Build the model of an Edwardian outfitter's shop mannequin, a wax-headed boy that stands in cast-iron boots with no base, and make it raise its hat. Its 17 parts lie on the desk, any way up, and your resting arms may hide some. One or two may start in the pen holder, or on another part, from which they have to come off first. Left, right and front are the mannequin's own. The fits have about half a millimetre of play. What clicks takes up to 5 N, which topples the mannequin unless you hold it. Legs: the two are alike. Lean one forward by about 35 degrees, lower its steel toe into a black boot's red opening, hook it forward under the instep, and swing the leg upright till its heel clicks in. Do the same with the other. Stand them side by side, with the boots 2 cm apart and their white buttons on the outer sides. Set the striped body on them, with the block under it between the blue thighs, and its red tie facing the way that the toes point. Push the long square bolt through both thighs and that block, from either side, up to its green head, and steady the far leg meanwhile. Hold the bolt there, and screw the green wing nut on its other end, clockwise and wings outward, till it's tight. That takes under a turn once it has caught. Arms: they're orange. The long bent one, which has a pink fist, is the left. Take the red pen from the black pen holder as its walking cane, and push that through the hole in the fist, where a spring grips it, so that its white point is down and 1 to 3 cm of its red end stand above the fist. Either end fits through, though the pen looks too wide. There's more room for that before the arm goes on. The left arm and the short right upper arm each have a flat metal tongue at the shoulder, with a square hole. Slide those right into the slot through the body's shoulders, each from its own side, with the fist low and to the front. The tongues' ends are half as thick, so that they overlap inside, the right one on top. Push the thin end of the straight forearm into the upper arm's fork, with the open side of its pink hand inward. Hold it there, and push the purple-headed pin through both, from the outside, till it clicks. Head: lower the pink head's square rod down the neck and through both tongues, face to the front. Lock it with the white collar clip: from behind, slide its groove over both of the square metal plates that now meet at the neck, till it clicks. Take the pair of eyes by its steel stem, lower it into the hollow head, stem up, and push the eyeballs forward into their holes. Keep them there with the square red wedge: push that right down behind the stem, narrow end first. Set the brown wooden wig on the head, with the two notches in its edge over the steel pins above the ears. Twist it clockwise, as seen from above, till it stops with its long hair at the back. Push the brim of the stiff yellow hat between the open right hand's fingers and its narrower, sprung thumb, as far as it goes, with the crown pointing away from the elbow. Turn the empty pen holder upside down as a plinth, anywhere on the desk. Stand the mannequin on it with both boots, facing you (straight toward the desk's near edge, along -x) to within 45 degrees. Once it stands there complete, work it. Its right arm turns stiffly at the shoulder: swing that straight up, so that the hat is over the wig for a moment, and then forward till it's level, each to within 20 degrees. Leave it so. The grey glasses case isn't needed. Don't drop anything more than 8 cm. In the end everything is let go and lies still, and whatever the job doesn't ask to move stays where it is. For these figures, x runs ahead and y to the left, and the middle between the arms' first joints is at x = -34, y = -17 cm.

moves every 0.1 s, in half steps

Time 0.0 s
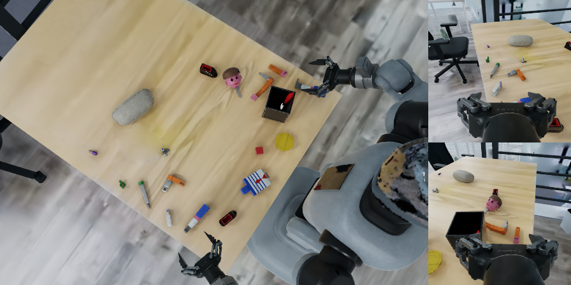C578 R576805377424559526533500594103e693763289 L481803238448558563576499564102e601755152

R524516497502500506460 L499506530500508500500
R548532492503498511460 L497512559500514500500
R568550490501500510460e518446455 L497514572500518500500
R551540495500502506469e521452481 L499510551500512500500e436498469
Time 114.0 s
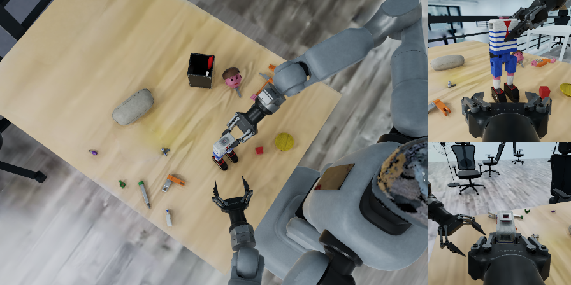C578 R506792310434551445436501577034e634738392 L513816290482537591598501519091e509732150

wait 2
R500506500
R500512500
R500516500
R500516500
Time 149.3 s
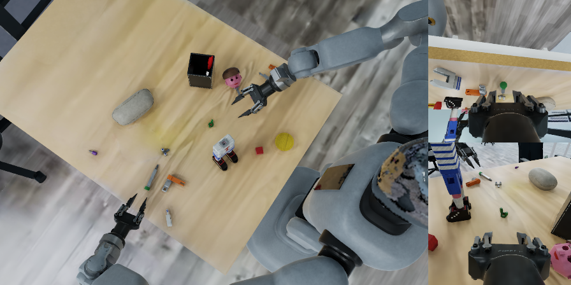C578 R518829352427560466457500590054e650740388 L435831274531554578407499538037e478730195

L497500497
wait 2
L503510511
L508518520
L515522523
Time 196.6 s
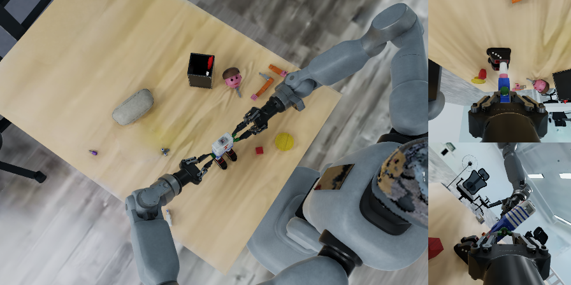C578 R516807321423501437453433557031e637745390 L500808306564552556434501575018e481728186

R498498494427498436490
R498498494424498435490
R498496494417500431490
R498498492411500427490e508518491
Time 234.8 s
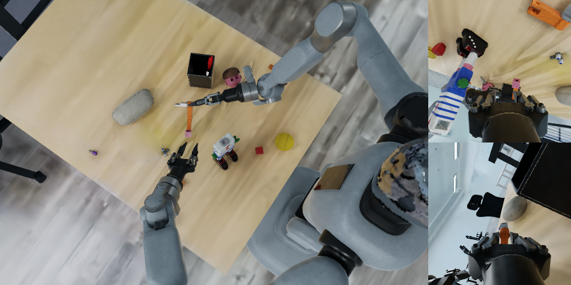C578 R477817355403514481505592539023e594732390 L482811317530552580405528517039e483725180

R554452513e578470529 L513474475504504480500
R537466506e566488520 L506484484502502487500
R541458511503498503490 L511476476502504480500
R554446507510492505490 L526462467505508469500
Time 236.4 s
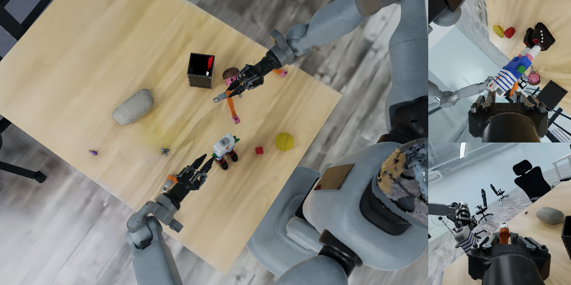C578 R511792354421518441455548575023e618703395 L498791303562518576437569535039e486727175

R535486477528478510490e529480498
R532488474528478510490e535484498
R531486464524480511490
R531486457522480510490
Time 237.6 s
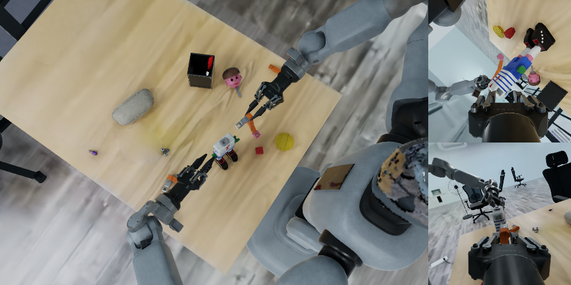C578 R527789333432526432437525573023e636701394 L498791303562518576437569535039e486727175

R497498482
R499500484
R499500484
R497498484e508512500
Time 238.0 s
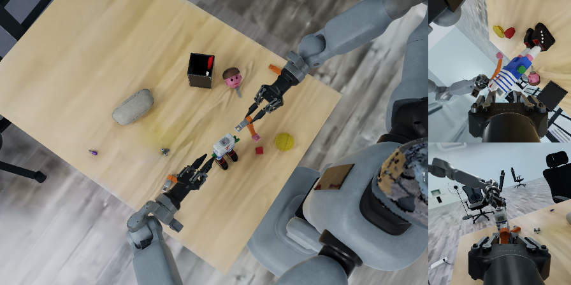C578 R526789330432527432437526573023e636702394 L498791303562518576437569535039e486727175

R497498484e511514501
R497498490
R499500496
hold
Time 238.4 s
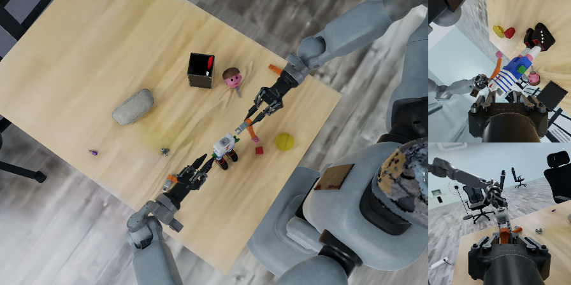C578 R526789329432526432437526573023e637703394 L498791303562518576437569535039e486727175

hold
hold
L506502505502500499473
L511504509502500501473
L514504511502500501481
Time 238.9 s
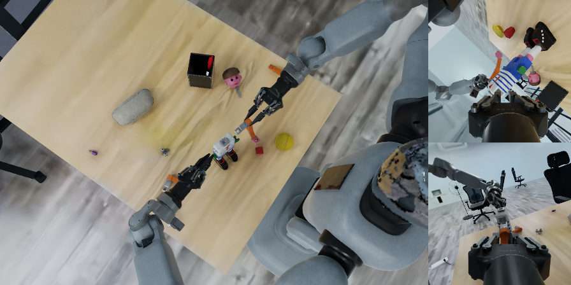C578 R526789329432526432437526573023e637703394 L499791304562518576437569535015e486728176

L513502509500502500495
L511502509
L506502507
L506502507
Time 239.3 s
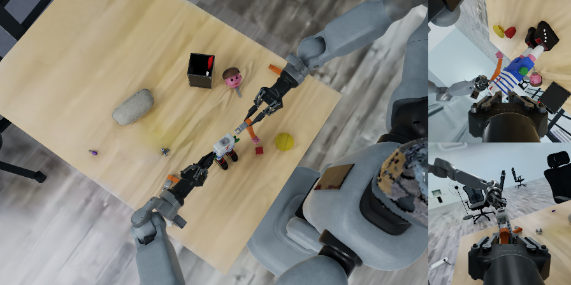C578 R526789329432526432437526573023e637703394 L501792306563518576437569536013e485728177

L507502508
L506502505
hold
hold
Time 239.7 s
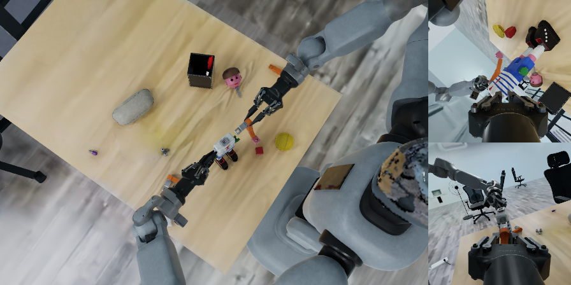C578 R526789329432526432437526573023e637703394 L502792307563518576437569536013e485729177

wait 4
R496500495498502501490
R493500490495502504490
R495498489495502506490
R495500491495502504490
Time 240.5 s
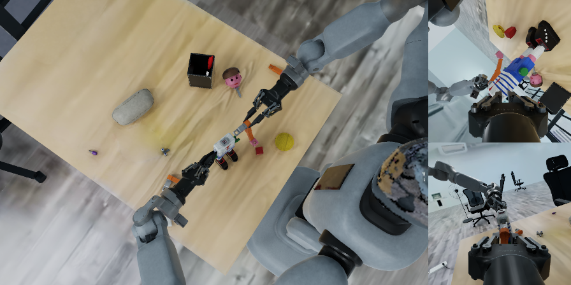C578 R525789327430523432437526573023e635705395 L502792306563518576437569536013e485729177

R493500492495502504490e502524501
R493500492495500504490e507528502
R495500497
hold
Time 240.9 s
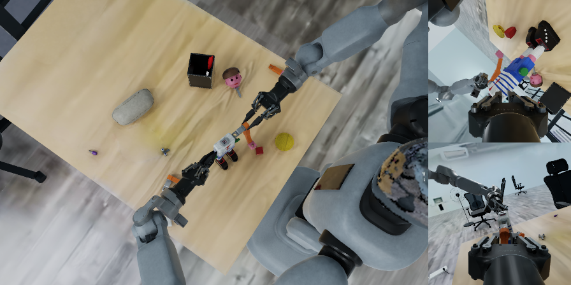C578 R524789325430519432437527573023e636708395 L502792306563518576437569536013e485729177

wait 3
R498500499
R493500498
R493500496504500501490
R493500496506500505490
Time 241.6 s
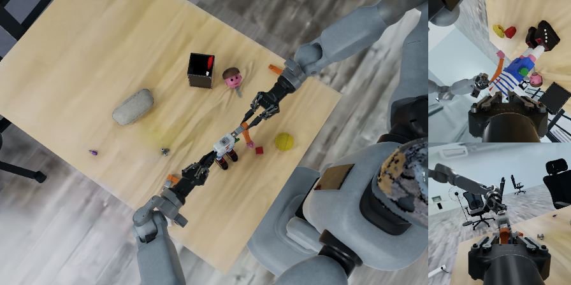C578 R523789325429520432437525573023e635708395 L502792306563518576437569536013e485729177

R496498495498500499490e506514500
R498500494491500492490e506516500
R497498497495500497490
R495498497503500503490
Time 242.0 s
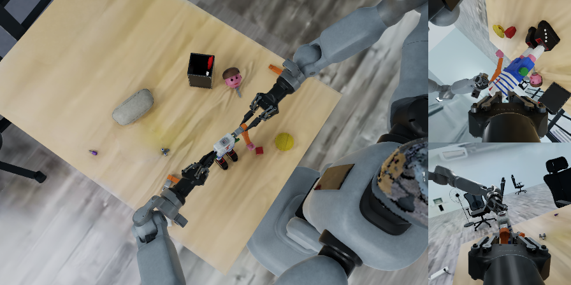C578 R522789324430520432437528573023e636710395 L502792306563518576437569536013e485729177

R494500495
R494498493
R496496495
R499498496
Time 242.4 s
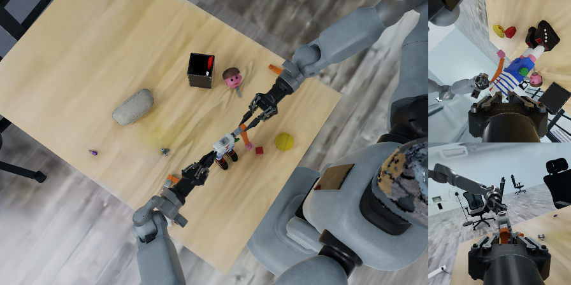C578 R521789324429520432437526573023e635710395 L502792306563518576437569536013e485729177

R499498496
R499498496
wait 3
R494498493500500500508
R488500489
R486500488
R488500487
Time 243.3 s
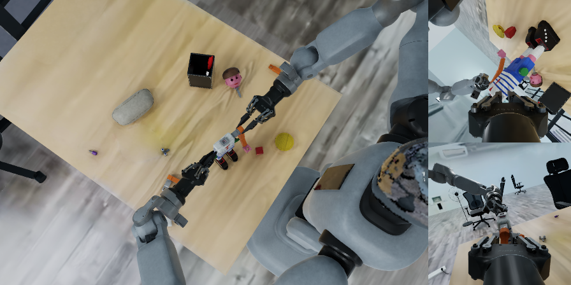C578 R519789322429520432437526573024e632710396 L502792306563518576437569536013e485729177

R486500488
R486500488
R488500487
R488500489
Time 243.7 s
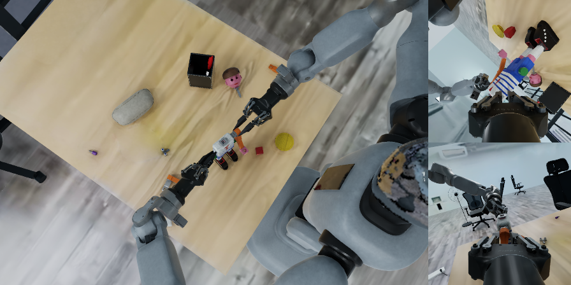C578 R517789320429520432437526573024e629710396 L501792306562518576437569535013e485729177

R490500488 L502498501
R491500490e494508500 L502498501
R491500490e492508500
R491500490
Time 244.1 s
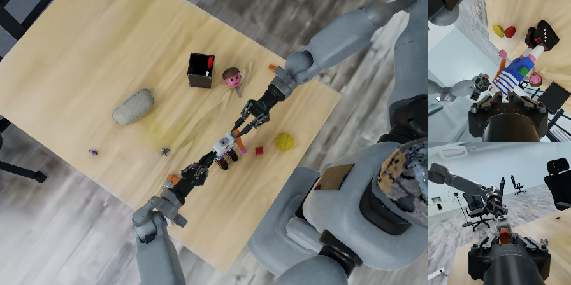C578 R515789318429520432437526573024e627711396 L501792306562518576437569535013e485729177

R494500493
R497500497
hold
hold
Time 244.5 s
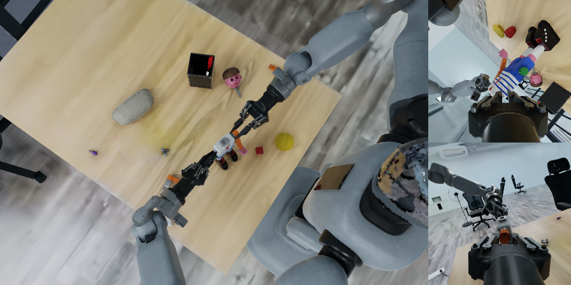C578 R514789318429520432437526573024e626711396 L502792306563518576437569536013e485729177

R500500500500500500514
R500500500500500500511
R500500500500500500507
hold
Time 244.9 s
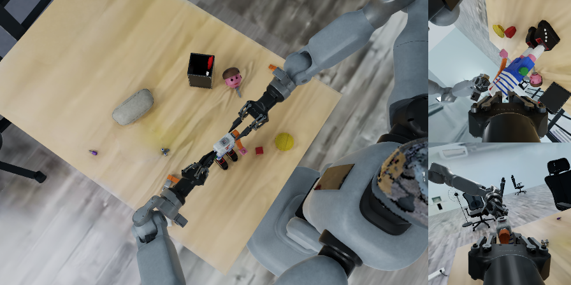C578 R514789318429520432437526573034e627711396 L502792306563518576437569536013e485729177

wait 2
R506500505502498499500
R509500508
R510500512503500497500
R512502513505500496500
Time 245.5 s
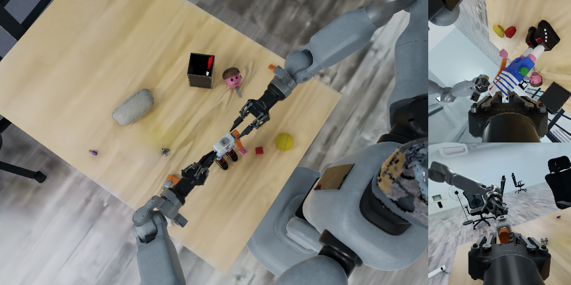C578 R515789319430522432437526573034e628710396 L502792307563518576437569536013e485729177

R510498512
R510498512504500499500
R509500508
R506498505
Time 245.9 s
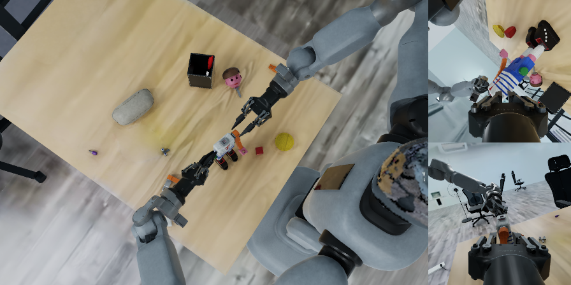C578 R517788320430524432437524574034e631709396 L502792307563518576437569536013e485729177

R502502501
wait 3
R498502499
R494504493499500502500
R493504492497500505500
R497502497
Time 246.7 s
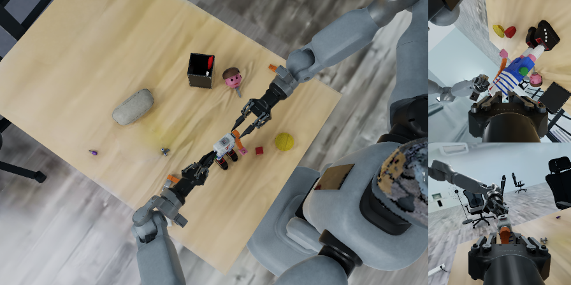C578 R516789319430522432436524573034e629710396 L502792307563518576437569536013e485729177

hold
hold
hold
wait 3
R499500502500500500466
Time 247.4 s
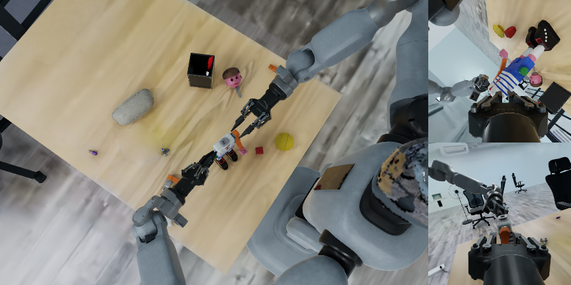C578 R516789319430522432436524573029e629710396 L502792307563518576437569536013e485729177

R499500502500500500466
R500500500500500500477
R500500500500500500478
R500500500500500500478
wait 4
R497500497501498498507
R493502492503498495500
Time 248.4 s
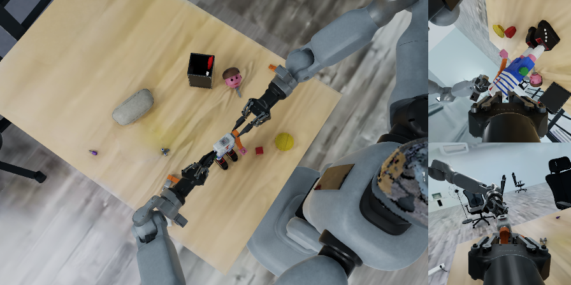C578 R516789319430523432436524573023e629710396 L502792307563518576437569536013e485729177

R491502490504498493500
R494502493
R498502494
R501502496 L504500501
